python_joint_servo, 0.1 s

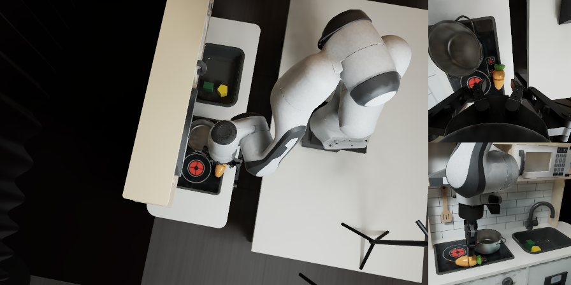R joints 0 5 29 -153 3 158 80, 367 217 76, -1 7 -100, -99 15 2, 60. Camera 354 466 1500, 3 -21 -98, -99 -17 0
arm.servo_j([-0.003, 0.090, 0.509, -2.663, 0.051, 2.765, 1.398])
arm.gripper.move(0.060)

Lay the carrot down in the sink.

arm.servo_j([0.016, 0.167, 0.469, -2.661, -0.048, 2.835, 1.499])
